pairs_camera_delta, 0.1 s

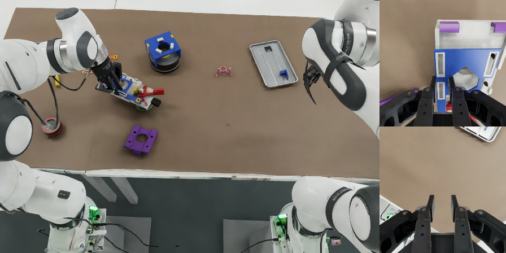R 394 -146 954, -2 44 90, 79 -54 29, 28. L -273 -138 1113, 22 53 82, 44 -80 41, 21. Camera 1031, 2 -44 -90

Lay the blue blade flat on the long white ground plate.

R: position x=+0 y=+0 z=+0 rotation rx=+0.0 ry=+0.1 rz=+0.1 grip=+1 | L: position x=+3 y=-1 z=+10 rotation rx=+0.2 ry=+0.5 rz=+0.1 grip=-21
